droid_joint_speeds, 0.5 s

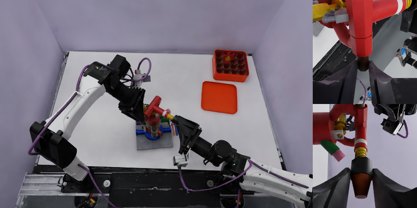R joints 62 35 11 27 6 -89, 180 -72 247, 56 83 5, -3 -4 100, 32. L joints -29 92 95 -78 41 -6, 194 69 257, -15 -65 -75, -42 -64 64, 17. Camera -166 15 965, 51 0 -86, 0 -100 0

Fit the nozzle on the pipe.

[-0.01, 0.09, 0.02, 0.07, -0.01, 0.00, 1.00, 0.00, 0.00, 0.00, 0.00, 0.00, 0.00, 1.00]
